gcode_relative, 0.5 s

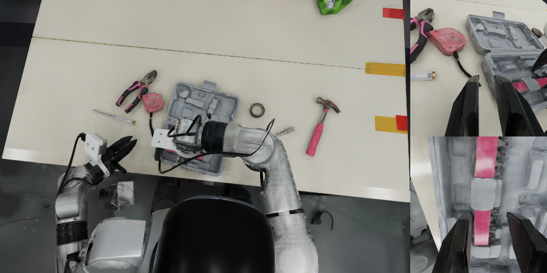R 203 72 38, 1 6 -100, 100 -8 1, 31. L 201 220 84, 79 -50 -37, -40 -86 32, 12. Camera 96 16 755, 21 2 -98, 14 -99 1

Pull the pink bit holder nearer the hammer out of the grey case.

T1 G91 G1 X-1.3 Y0.3 Z-10.8 A0.1 B0.3 C0.3 S30.4
T2 G91 G1 X0.0 Y0.0 Z0.0 A0.0 B0.0 C0.0 S11.7
